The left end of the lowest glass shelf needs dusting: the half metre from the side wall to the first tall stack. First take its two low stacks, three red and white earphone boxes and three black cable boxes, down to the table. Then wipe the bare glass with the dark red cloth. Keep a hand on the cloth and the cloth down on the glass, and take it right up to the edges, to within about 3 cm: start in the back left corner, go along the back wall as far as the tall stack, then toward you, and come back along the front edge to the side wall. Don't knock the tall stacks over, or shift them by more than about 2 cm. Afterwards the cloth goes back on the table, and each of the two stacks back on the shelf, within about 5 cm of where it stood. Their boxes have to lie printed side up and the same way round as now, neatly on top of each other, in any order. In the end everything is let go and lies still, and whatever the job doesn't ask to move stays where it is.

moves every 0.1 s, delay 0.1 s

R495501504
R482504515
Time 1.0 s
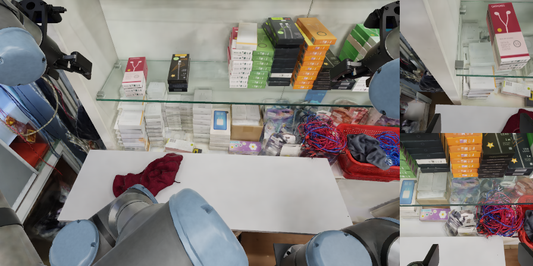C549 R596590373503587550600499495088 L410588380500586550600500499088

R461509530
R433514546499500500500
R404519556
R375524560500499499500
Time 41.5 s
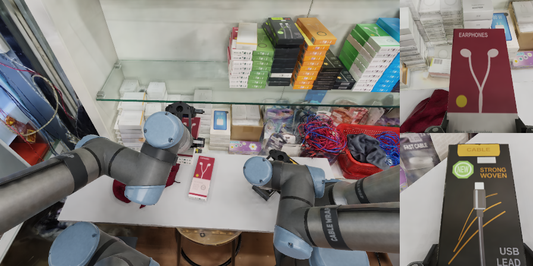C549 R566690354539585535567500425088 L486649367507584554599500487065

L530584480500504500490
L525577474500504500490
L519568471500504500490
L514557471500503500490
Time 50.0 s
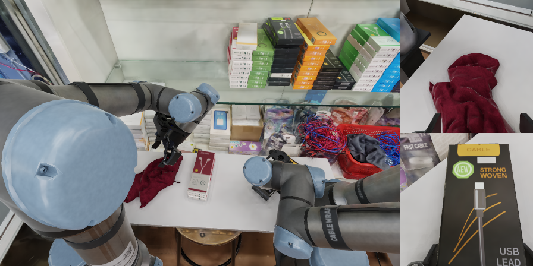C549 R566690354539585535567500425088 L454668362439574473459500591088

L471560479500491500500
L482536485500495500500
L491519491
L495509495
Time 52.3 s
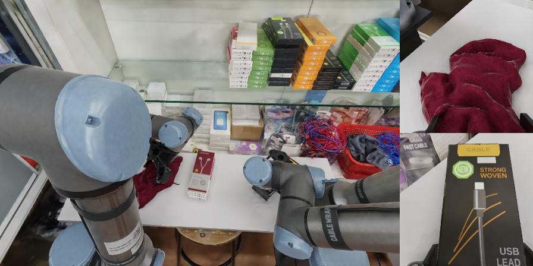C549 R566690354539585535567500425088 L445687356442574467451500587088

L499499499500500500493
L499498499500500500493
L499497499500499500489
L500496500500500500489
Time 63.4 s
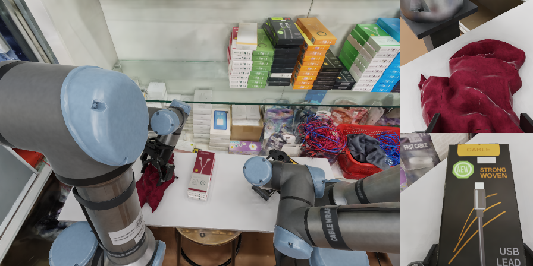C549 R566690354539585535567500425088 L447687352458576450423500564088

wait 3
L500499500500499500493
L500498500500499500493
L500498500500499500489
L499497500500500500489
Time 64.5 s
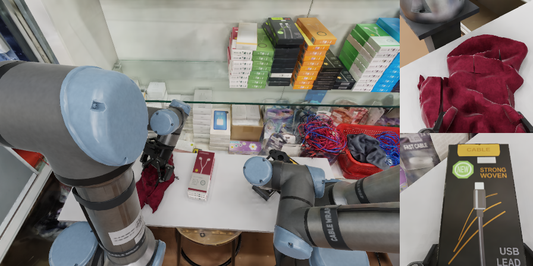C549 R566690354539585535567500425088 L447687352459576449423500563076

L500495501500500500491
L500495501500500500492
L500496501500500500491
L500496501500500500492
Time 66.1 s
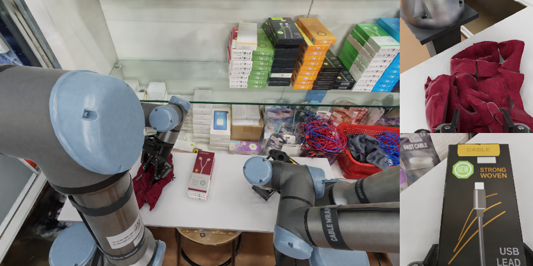C549 R566690354539585535567500425088 L447682352459576449423500563043

L502488501500500499475
L502486502500500499478
L502487502501500499467
L502489502501500500470
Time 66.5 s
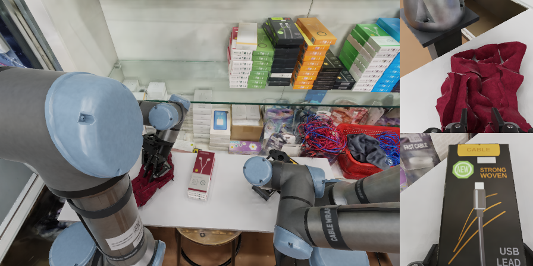C549 R566690354539585535567500425088 L447681351459575449422500563026

L501493502501500500478
L501495502500500500482
L500497501500500500489
L500497501500500500490
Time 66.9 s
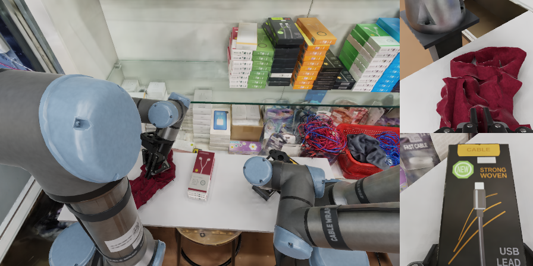C549 R566690354539585535567500425088 L447679352459576449422500563011

L500499501500500500490
L499500500
L500500500
hold
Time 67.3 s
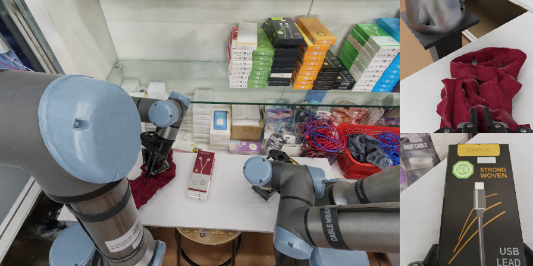C549 R566690354539585535567500425088 L447678352459576449422500563011

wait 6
L500488499500504500490
L500475498500509500490
L499457499500516501490
L498442501500522501490
L497435504500527501490
L497433507500529501490
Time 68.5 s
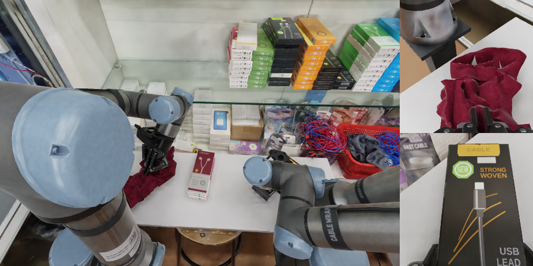C549 R566690354539585535567500425088 L447670352453575454430500571011

L496433510500531501490
L496434512500531501490
L496435513499532501490
L496435514499532501490
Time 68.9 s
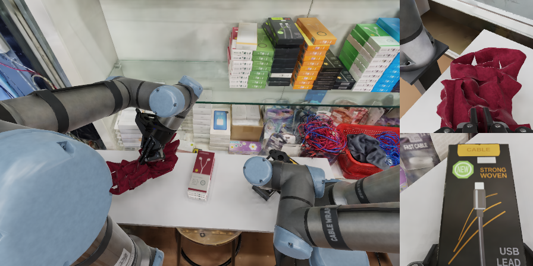C549 R566690354539585535567500425088 L446652354442575469453500588011

L496436514499532501490
L496436514500532501490
L497435515500532501490
L498435516500531501490
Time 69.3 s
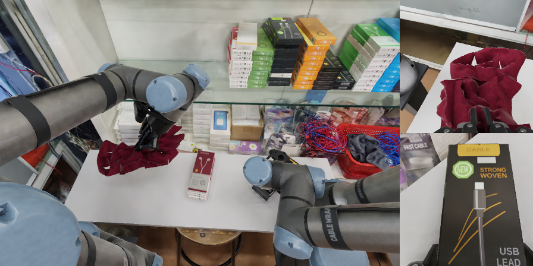C549 R566690354539585535567500425088 L445639357436575483475500597011

L500435520500531501490
L502435523500531501490
L506434528500532500490
L509434533500532500490
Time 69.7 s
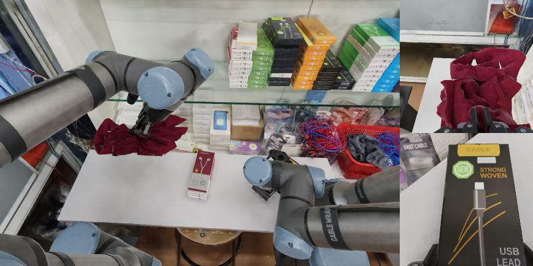C549 R566690354539585535567500425088 L445621362433574503504500600011

L512434536500532500490
L514434538500531500490
L513443534500527501490
L512451530500523501490
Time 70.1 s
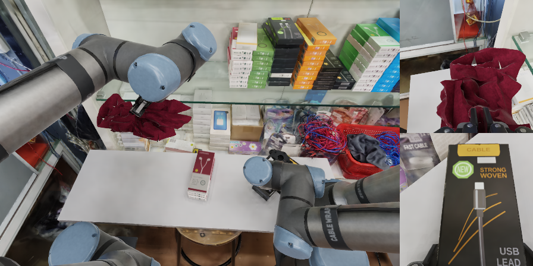C549 R566690354539585535567500425088 L448606371436575520530500595011

L508466521500516501490
L505478513500510500490
L503487507500505500490
L501493503
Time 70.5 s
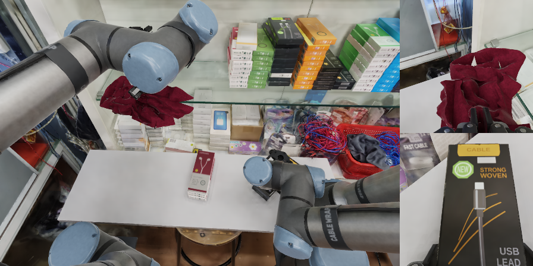C549 R566690354539585535567500425088 L450599376439574528542501591011

L501496502
L500498501
hold
hold
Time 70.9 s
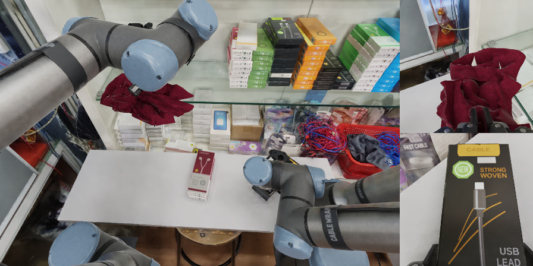C549 R566690354539585535567500425088 L450598376439574528543500591011

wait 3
L500501505501501500490
L501504519
L501508541501504500490
L499514565501506501490
L495518587502508502490
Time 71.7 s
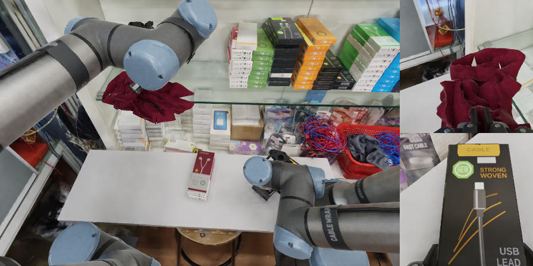C549 R566690354539585535567500425088 L450598381440574529544500590011

L488522604503509503490
L480526613504510505490
L472529616504510506490
L466530611504509507490
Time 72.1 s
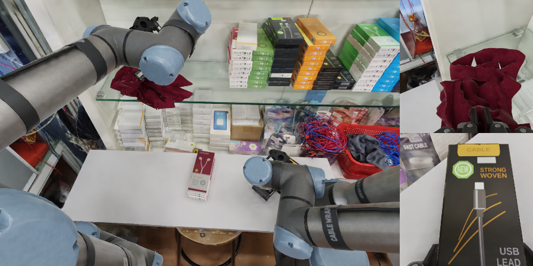C549 R566690354539585535567500425088 L447604407441572536551499586011

L463529599503508508490
L465526582503507507490
L471520560502505506490
L480513539501503504490
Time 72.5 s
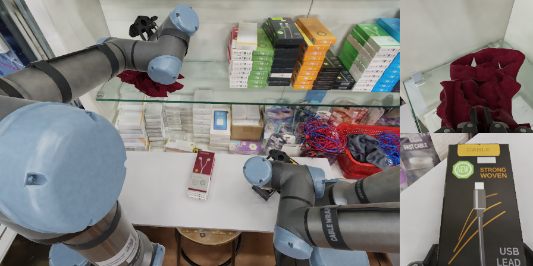C549 R566690354539585535567500425088 L440610428440568542556499583011

L488508522501502503490
L493504511
L497502505
L498501502
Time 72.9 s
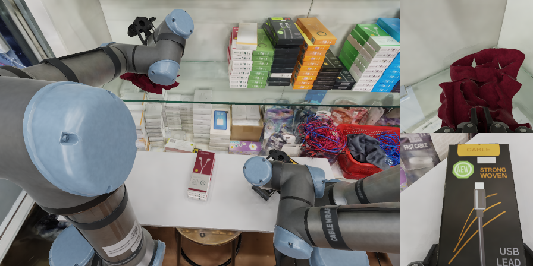C549 R566690354539585535567500425088 L436612436439566544558500582011

hold
hold
hold
hold
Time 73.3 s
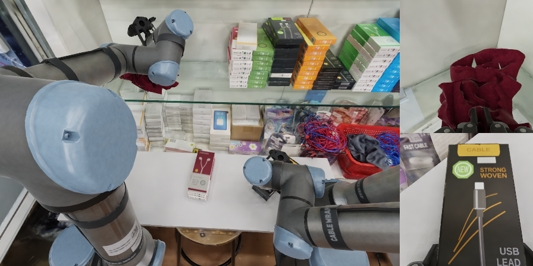C549 R566690354539585535567500425088 L436612436438565544558500581011

L499503501499499498490
L498504502498498497490
L498506504498497496490
L498505505498497496490
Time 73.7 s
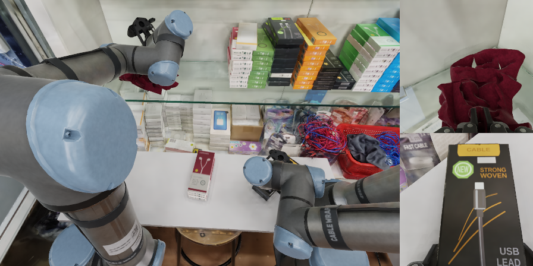C549 R566690354539585535567500425088 L435613436439566543558500582011

L498505505498497496490
L498505504498497496490
L498504504498497497490
L498504503498497497490
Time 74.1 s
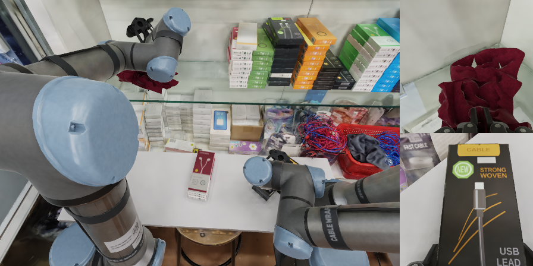C549 R566690354539585535567500425088 L435615437440569540555500583011

L498503503499498498490
L498503503499498498490
L498503503499498498490
L499502503499498498490
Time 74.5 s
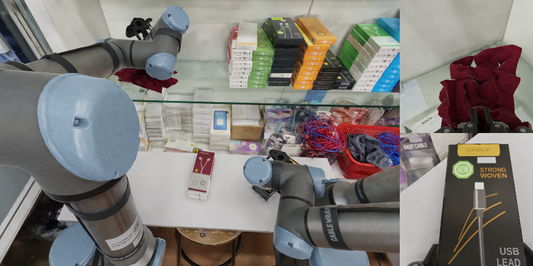C549 R566690354539585535567500425088 L434616438440571538554500584011

L499502503499498498490
L499502503499498498490
L499502503499498498490
L499503502499499497490
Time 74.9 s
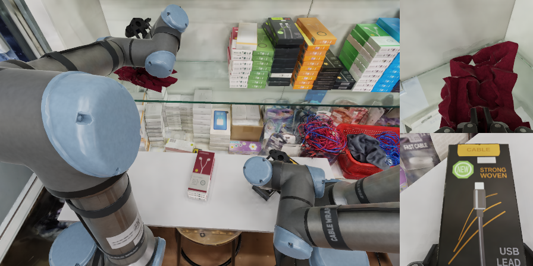C549 R566690354539585535567500425088 L434617438441572536552500585010

L499503502499499497490
L499503502499499497490
L499503502499498498490
L499503502
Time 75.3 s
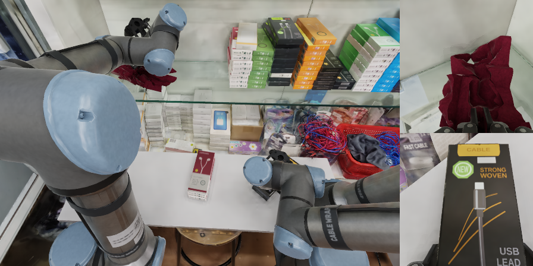C549 R566690354539585535567500425088 L433617439442573535552500586010

L499502502
L500502501
L500502501
hold
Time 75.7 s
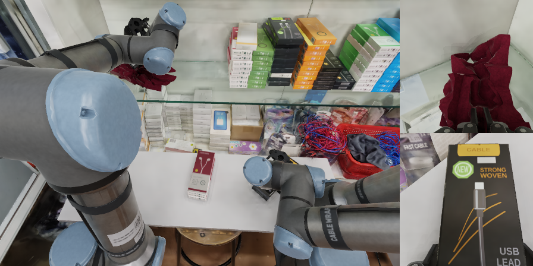C549 R566690354539585535567500425088 L433617439442574534551500586010

hold
hold
hold
hold
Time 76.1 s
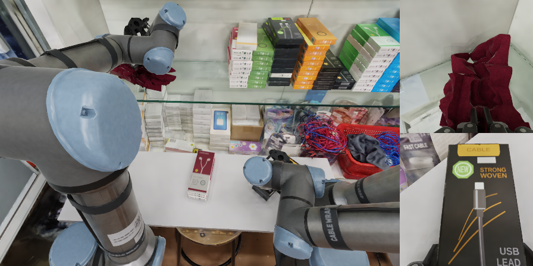C549 R566690354539585535567500425088 L433617439442574534550500586010

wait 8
L499501501
L499500502499501499490
L498500503
L498499504499501500490
L498499504
L498498504500501501490
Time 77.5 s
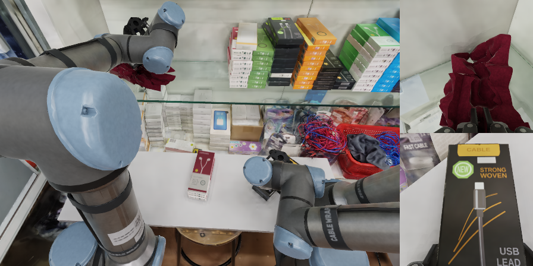C549 R566690354539585535567500425088 L432617440442574534551500586010

L498498504
L497498504
L497498504501501500490
L497498504
